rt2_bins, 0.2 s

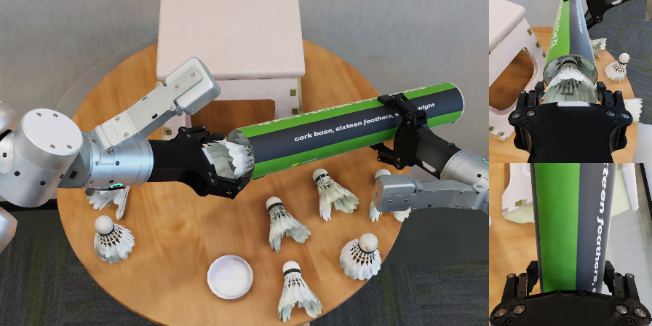R 642 -193 131, 75 56 -36, 48 -8 87, 67. L 530 37 212, 37 -68 -63, -88 -48 0, 65. Camera 157 4 859, 50 1 -87, 1 -100 -1

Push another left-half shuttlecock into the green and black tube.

0 128 128 128 128 128 128 158 123 136 131 128 128 128 20
